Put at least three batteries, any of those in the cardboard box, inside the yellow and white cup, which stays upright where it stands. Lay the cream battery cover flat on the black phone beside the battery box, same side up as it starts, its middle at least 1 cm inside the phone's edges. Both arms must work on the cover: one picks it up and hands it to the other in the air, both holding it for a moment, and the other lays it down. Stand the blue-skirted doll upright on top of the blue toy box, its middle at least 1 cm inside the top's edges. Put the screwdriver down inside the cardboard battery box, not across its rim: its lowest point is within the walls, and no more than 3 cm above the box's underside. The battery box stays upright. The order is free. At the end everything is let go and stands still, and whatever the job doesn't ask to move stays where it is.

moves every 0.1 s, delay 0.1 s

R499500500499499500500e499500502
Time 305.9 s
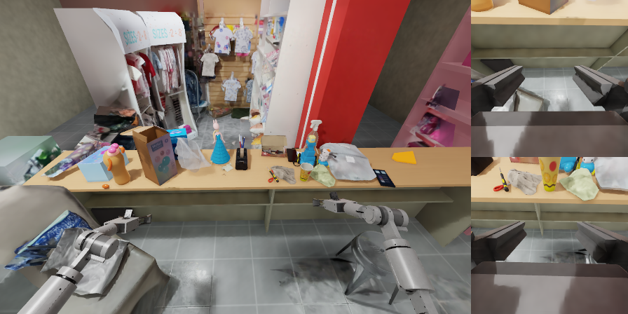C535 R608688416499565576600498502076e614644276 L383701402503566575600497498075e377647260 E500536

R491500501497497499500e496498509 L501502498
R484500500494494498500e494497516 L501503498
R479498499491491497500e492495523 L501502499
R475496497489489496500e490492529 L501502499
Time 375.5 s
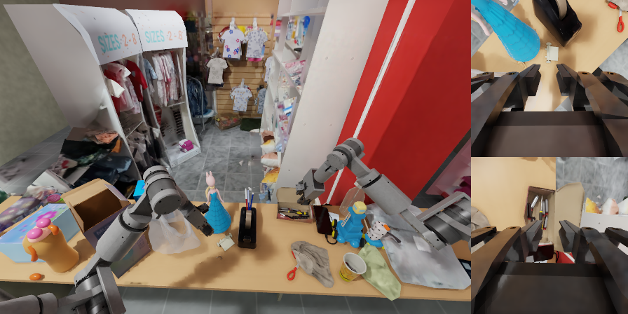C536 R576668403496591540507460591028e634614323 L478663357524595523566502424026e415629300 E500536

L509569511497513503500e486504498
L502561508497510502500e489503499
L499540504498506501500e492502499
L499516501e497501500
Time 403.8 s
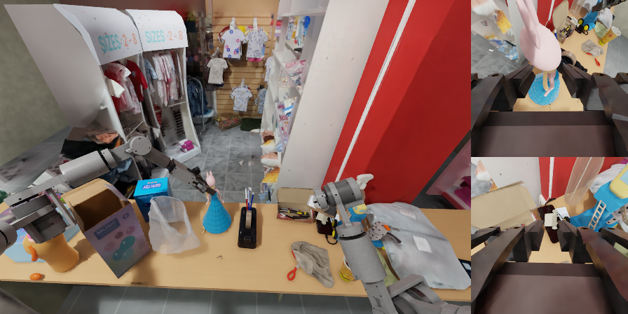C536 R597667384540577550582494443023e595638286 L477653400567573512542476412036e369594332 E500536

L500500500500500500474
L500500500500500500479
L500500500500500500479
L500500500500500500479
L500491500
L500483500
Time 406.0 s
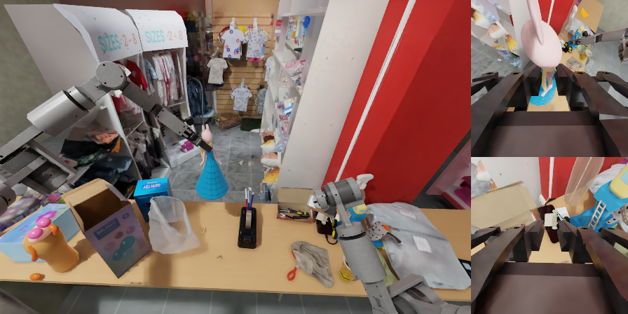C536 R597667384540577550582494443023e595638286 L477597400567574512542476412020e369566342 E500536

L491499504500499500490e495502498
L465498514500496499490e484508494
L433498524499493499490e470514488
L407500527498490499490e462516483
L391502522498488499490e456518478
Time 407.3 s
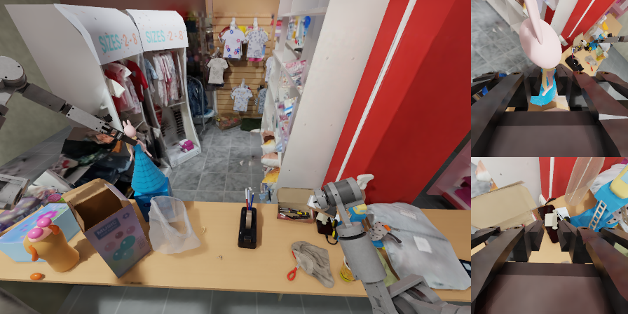C536 R597667384540577550582494443023e595638286 L402598411564572526563470428019e341577326 E500536

hold
L501501500
L502502501
L502503501
L501503500
L501503500
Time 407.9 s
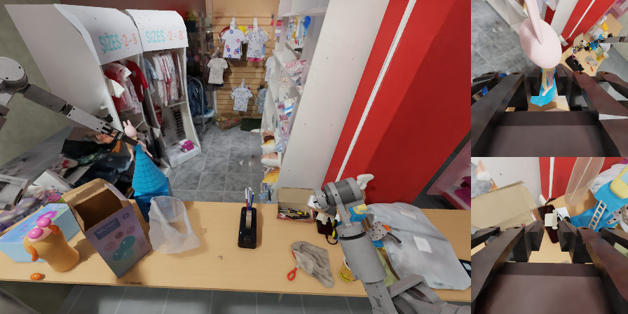C536 R597667384540577550582494443023e595638286 L402599411564572526563470428019e341577326 E500536

L501502500
L501502500
L501503500
L501503500
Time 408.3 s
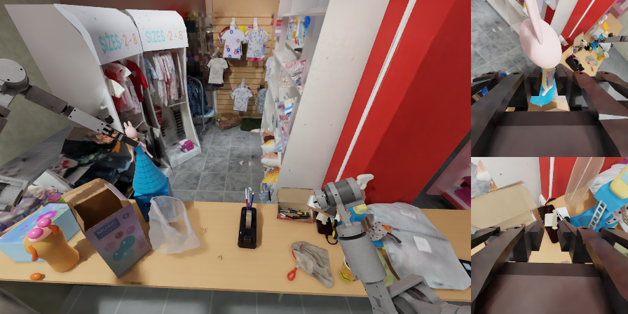C536 R597667384540577550582494443023e595638286 L403600411564572526563470428019e341578325 E500536

L501503500
L501503500
L500503500
L500503501
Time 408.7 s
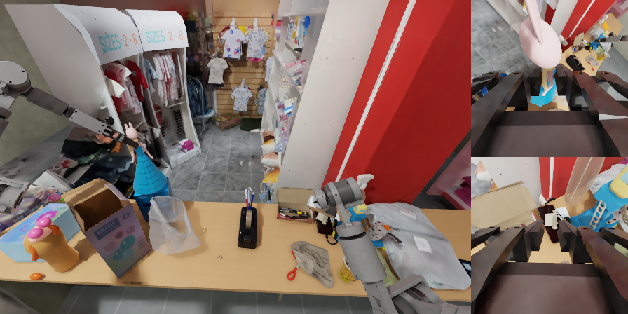C536 R597667384540577550582494443023e595638286 L403601411564572526563470428019e341578325 E500536

L501503501
L501503500
L500503500
L500503500
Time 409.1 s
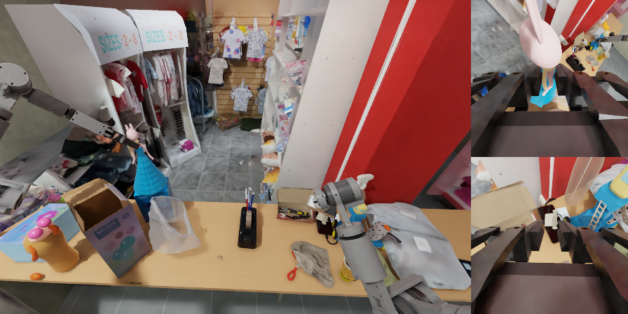C536 R597667384540577550582494443023e595638286 L403602411564572526563470428019e341579325 E500536

L500503500
L500503500
L500503500
L500503500
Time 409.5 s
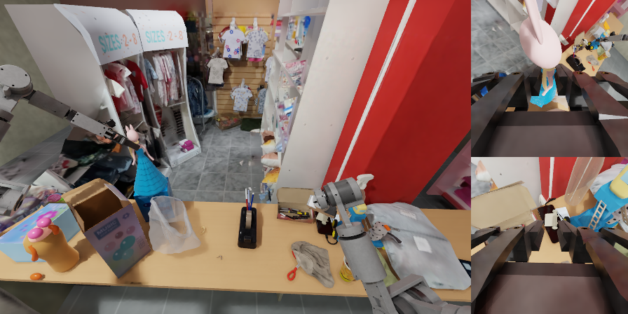C536 R597667384540577550582494443023e595638286 L403603411564572526563470428019e341580325 E500536

L500503500
L500503500
L500503500
L500500500
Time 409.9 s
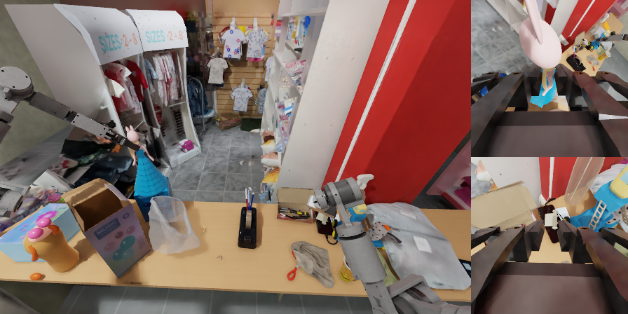C536 R597667384540577550582494443023e595638286 L403604411564572526563470428019e341580324 E500536

L500500500
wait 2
L500501500500500500535
L500500500500500500535
L500500500500500500532
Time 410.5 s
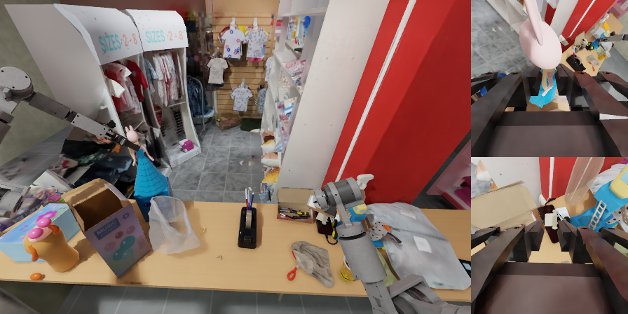C536 R597667384540577550582494443023e595638286 L403604411564572526563470428030e341580324 E500536

L500500500500500500514
hold
hold
hold
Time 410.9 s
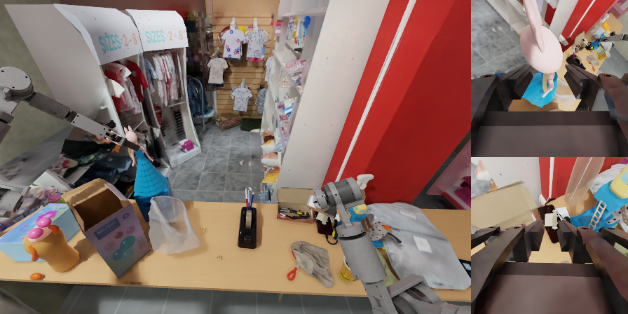C536 R597667384540577550582494443023e595638286 L403604411564572526563470428052e340580324 E500536

hold
L493492497
L485484494
L482480494
L484479494
L484472494
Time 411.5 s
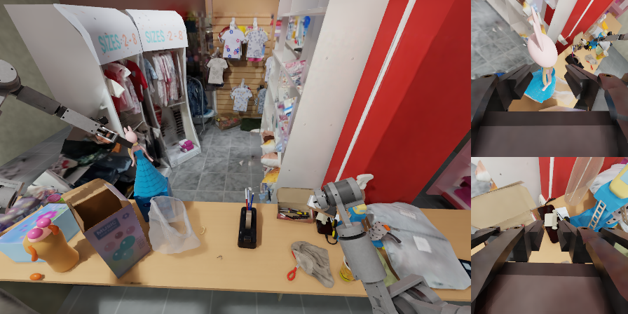C536 R597667384540577550582494443023e595638286 L398598408564572526562470428052e338577324 E500536

L484465495
L485460495
L486458495
L492474497
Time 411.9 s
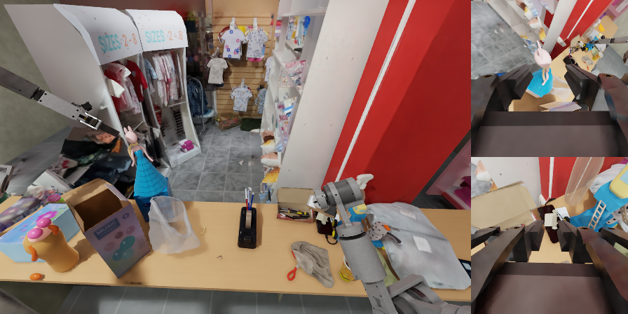C536 R597667384540577550582494443023e595638286 L391583406564572526562470428052e337569325 E500536

L498492500
hold
hold
hold
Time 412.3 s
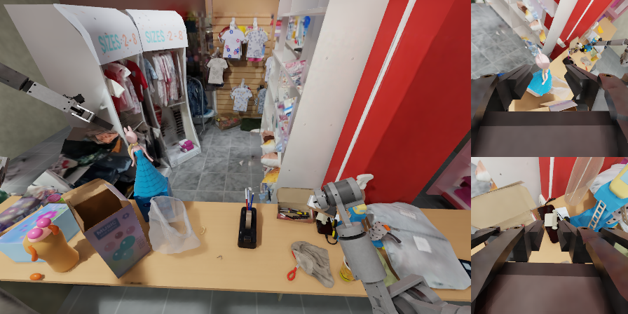C536 R597667384540577550582494443023e595638286 L390579405564572527563470428052e337565325 E500536

hold
hold
hold
hold
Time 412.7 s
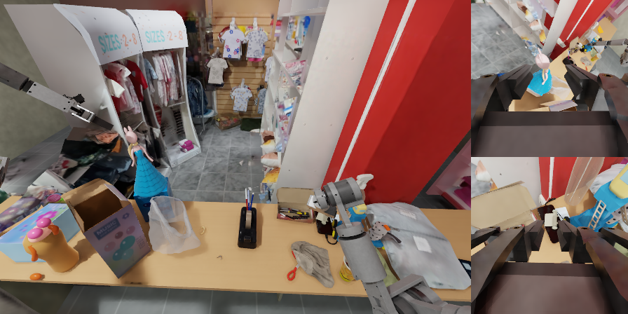C536 R597667384540577550582494443023e595638286 L390579405564572527563470428052e337565325 E500536

hold
hold
hold
hold
